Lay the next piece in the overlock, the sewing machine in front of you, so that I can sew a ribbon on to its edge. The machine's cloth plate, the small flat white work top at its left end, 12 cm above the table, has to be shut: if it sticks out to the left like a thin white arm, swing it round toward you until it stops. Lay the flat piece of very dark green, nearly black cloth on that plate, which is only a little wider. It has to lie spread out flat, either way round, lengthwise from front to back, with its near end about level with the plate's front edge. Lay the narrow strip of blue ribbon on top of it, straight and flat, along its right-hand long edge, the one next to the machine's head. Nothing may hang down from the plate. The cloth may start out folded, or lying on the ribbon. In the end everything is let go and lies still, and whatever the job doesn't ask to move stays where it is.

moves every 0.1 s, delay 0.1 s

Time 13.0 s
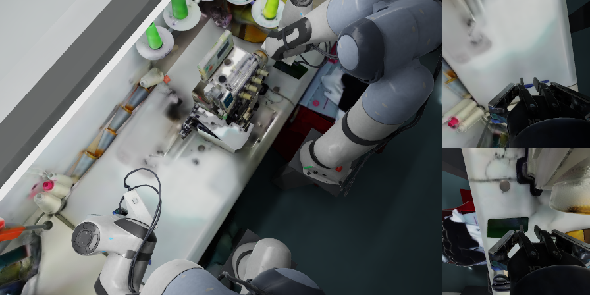C578 R566765407501600500415501553035e588615332 L430738234500600500558500418033e523608200

hold
R500503501
R500507502
R500508502
R500511502500498500500
R499512503
R499513504
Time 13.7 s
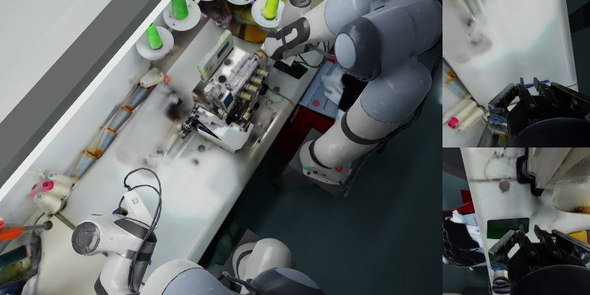C578 R566767407501600499416502554035e587616333 L430738234500600500558500418033e523608200

R499513504501497501500
R500512503501497501500
R501509503501497501500
R502507503501497501500
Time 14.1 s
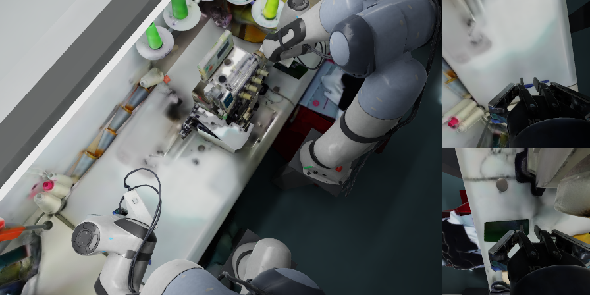C578 R566771407501600498416502554035e585618336 L430738234500600500558500418033e523608200

R502504503501497501500
R502503503501497501500
R502502503501497501465
R502502503502497501465
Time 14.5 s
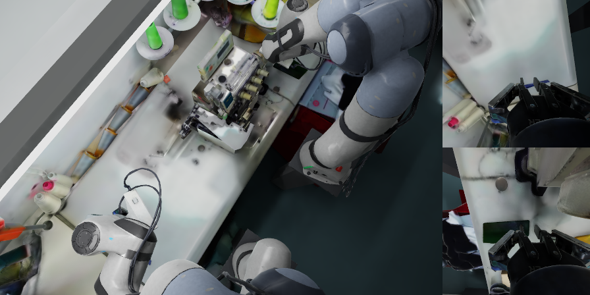C578 R566772407501600498416502554034e584619337 L430738234500600500558500418033e523608200

R502502503502498501467
R502503501501498500482
R504504499500498500492
R503503499501498500492
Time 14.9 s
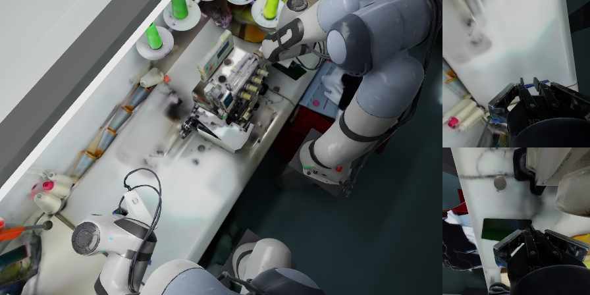C578 R565772408501600499416501554009e584619337 L430738234500600500558500418033e523608200

R503503499501498500491
R503503499
R503503499
R503503498
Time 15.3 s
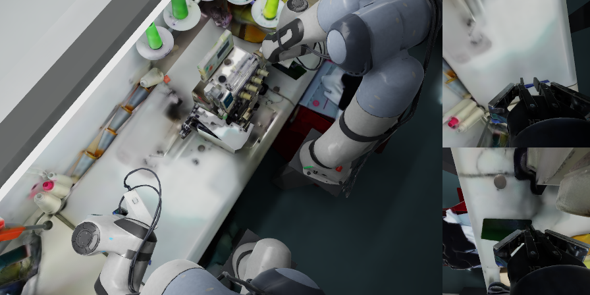C578 R565772408501600500415501553009e584619337 L430738234500600500558500418033e523608200

R503502498
R503502498
R503502498
R503501498
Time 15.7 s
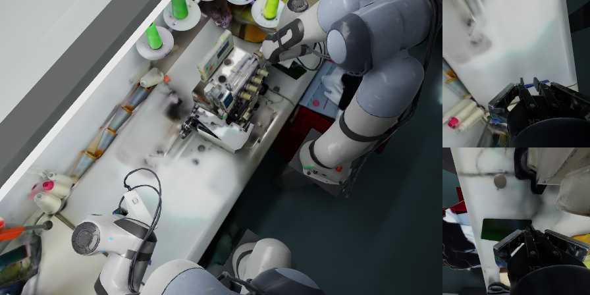C578 R566772409501600500415500552009e584619337 L430738234500600500558500418033e523608200

R503500498
R500500500
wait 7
R503494499498500501491
R505489498496500502491
R513473496491499505491
R519458493486499507491
R523440492484499509491
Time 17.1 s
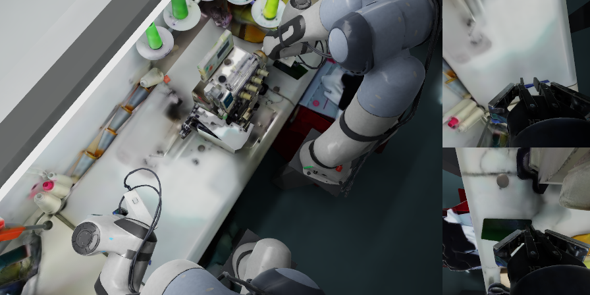C578 R568771408499600495414501552009e586618337 L430738234500600500558500418033e523608200

R521426492484498511491
R516414490487495510491
R513409487490491508491
R509409482492489506491
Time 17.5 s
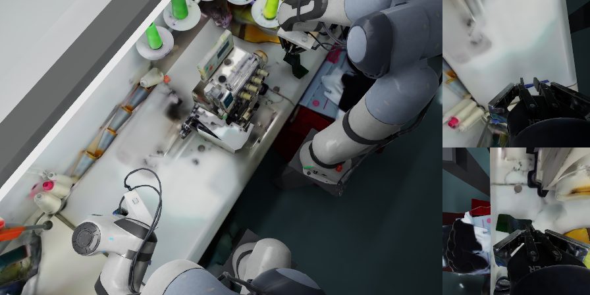C578 R575755407491597478413502548009e594614331 L430738234500600500558500418033e523608200

R507410477493488505491
R505416468495481502491
R504421462497475500491
R499427452499469499491
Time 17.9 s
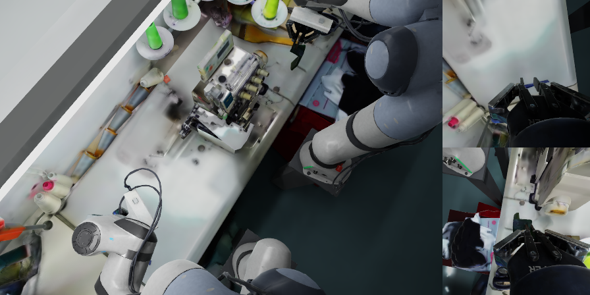C578 R576732401488594469406499535009e599610318 L430738234500600500558500418033e523608200

R492431444500465498491
R488434438502463497491
R487437434503462497491
R487443431503462498491
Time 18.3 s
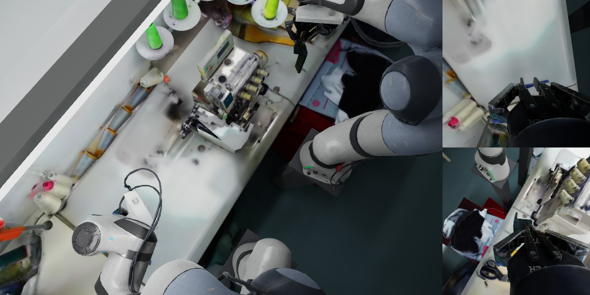C578 R571714388499594465400499500009e603608304 L430738234500600500558500418033e523608200

R489447430503462498491
R487455431503461498491
R486461432504460498491
R482471433504459498492
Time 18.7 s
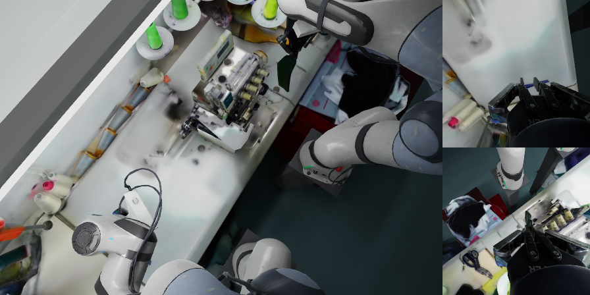C578 R562700369511594467408497460009e609609289 L430738234500600500558500418033e523608200

R480477434504458498492
R477485435504458498492
R475489436504458498492
R473491437504458498492
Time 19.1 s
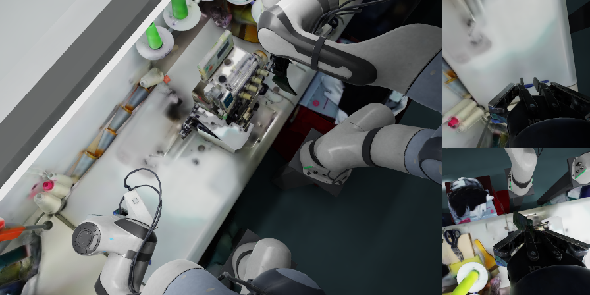C578 R550695350524594476435498424009e615611281 L430738234500600500558500418033e523608200

R471492437503458499492
R470492437502458500492
R469491437502459500492
R466490439502459501492
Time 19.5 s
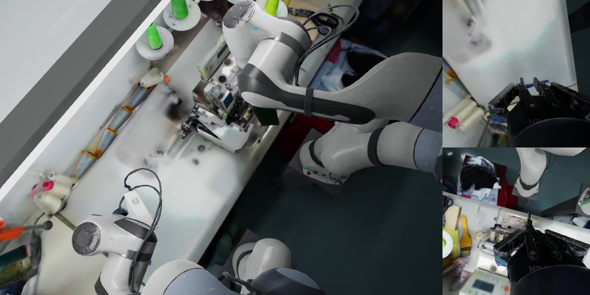C578 R538696330533594491475500403009e619612280 L430738234500600500558500418033e523608200

R462489441501459502492
R459490448500459502492
R455491456500459501492
R451495471501463501492
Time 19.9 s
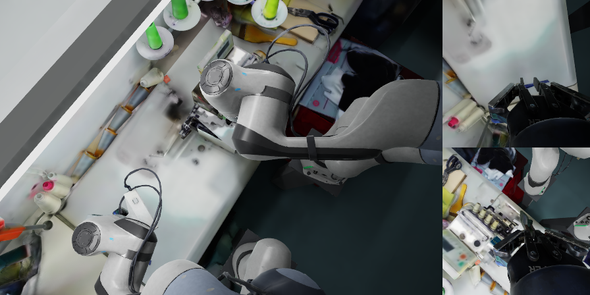C578 R526696312531595508520501402009e620612281 L430738234500600500558500418033e523608200

R449497484504466502492
R446499503507470505492
R445500514509473507492
R445500524509475509492
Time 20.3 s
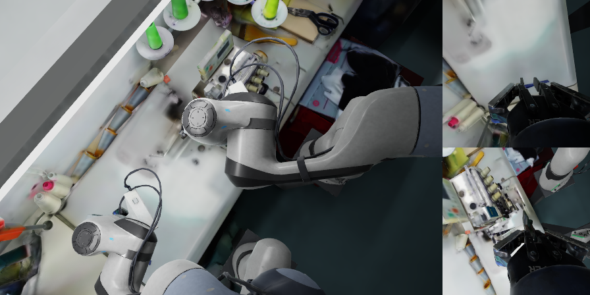C578 R510698305521596519554505416009e614610285 L430738234500600500558500418033e523608200

R446500531510475510492
R446500534510476510492
R448501536510477511492
R455501535509480509492
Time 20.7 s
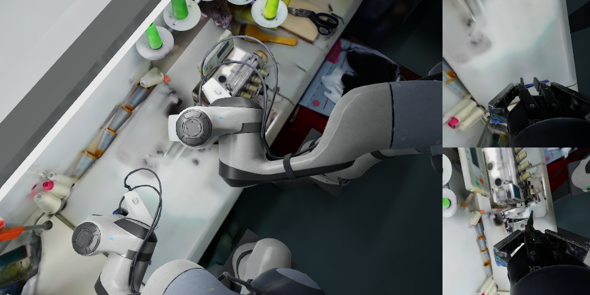C578 R492700312503595530573518434009e608609288 L430738234500600500558500418033e523608200

R463501532508483508492
R474498525507488506492
R483495520506492504492
R492492514505496503492
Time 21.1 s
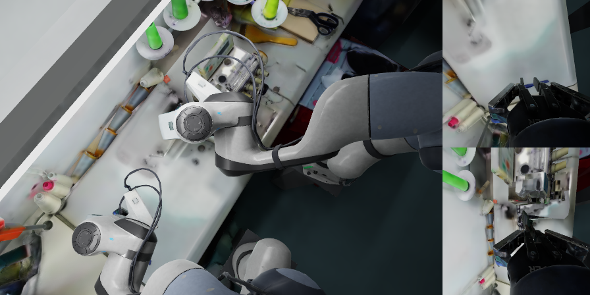C578 R481703318490594534582527449009e603608290 L430738234500600500558500418033e523608200

R497491511504498502492
R499490509504499502492
R501490509504500501492
R501490509504500501492
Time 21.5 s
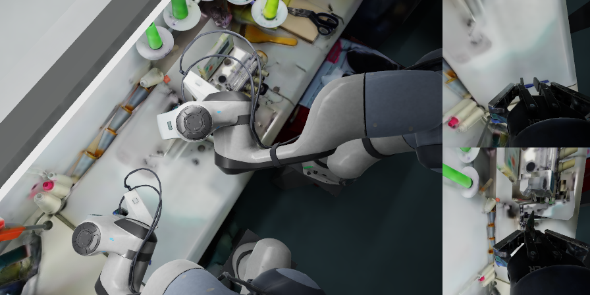C578 R479704319488593534583528452009e602608291 L430738234500600500558500418033e523608200

R501490509504500501492
R502491507503501501492
R501492504
R501492501
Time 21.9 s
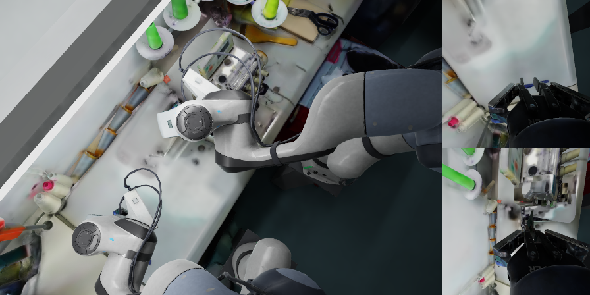C578 R479703322488592536583529453009e602608291 L430738234500600500558500418033e523608200

R502493498
R502495498
R503497499
R504499500
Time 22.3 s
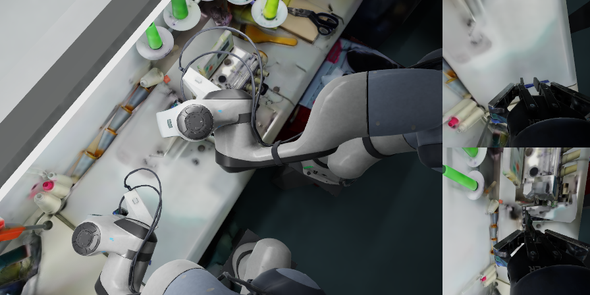C578 R478701321487592537583531453009e603608291 L430738234500600500558500418033e523608200

R503501501
R502501501
R501502500
hold
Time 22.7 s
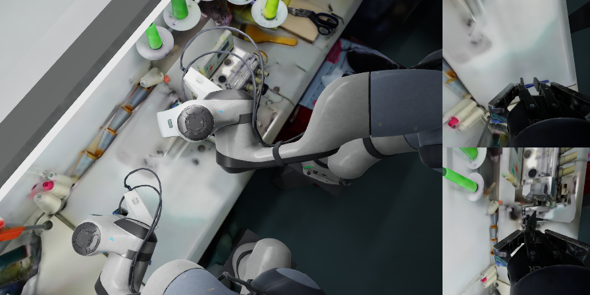C578 R479701322487592537582531452009e603608291 L430738234500600500558500418033e523608200

hold
hold
hold
hold
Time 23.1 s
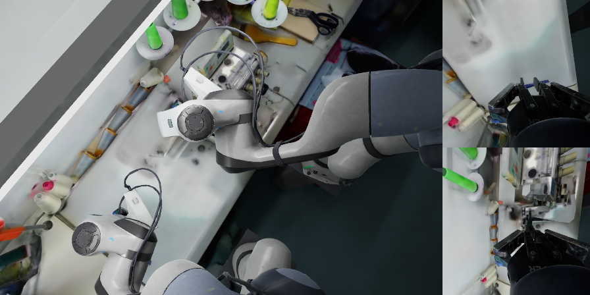C578 R479701322487592537582531452009e603608291 L430738234500600500558500418033e523608200

hold
hold
hold
hold
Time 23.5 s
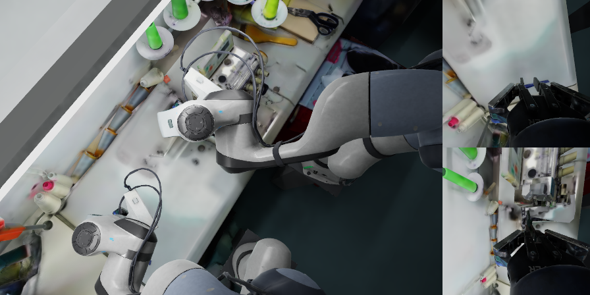C578 R479701322488592537582531452009e603608291 L430738234500600500558500418033e523608200

hold
hold
hold
hold
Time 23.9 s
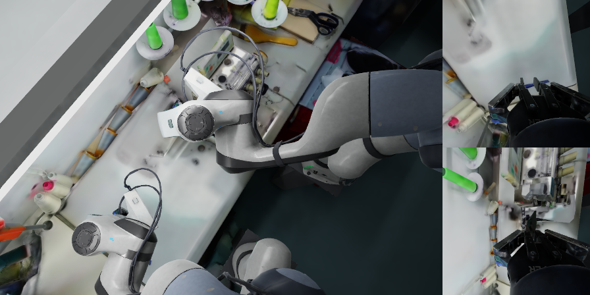C578 R479701321488592537582531452009e603608291 L430738234500600500558500418033e523608200

hold
hold
hold
hold
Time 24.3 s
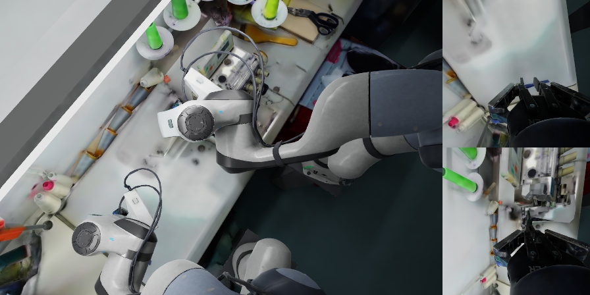C578 R479701321488592537582531452009e603608291 L430738234500600500558500418033e523608200

hold
hold
hold
hold
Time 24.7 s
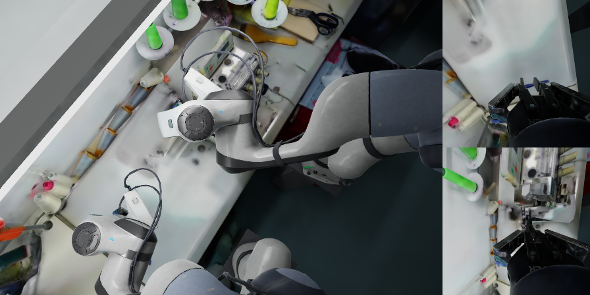C578 R479701321488592537582531452009e603608291 L430738234500600500558500418033e523608200

hold
hold
hold
hold
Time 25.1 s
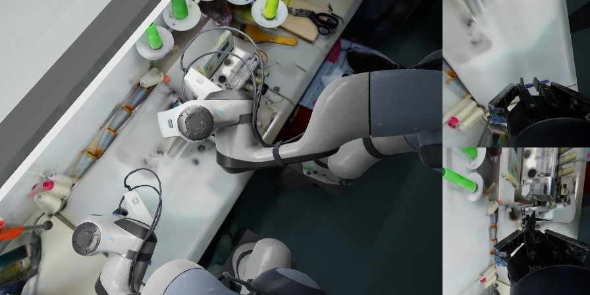C578 R479701321488592537582531452009e603608291 L430738234500600500558500418033e523608200

hold
hold
hold
hold
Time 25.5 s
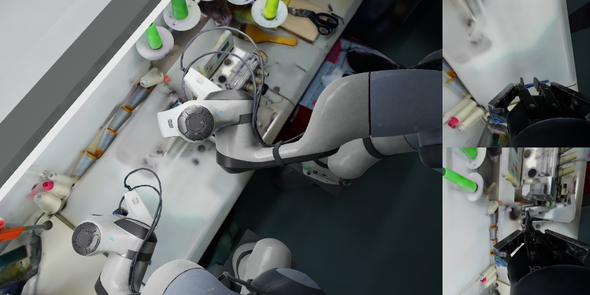C578 R479701321487592537582531452009e603608291 L430738234500600500558500418033e523608200

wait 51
R505504501499500499492
R509509502498500497492
R519516500497500495492
R528523497495500494492
R536525491495499494492
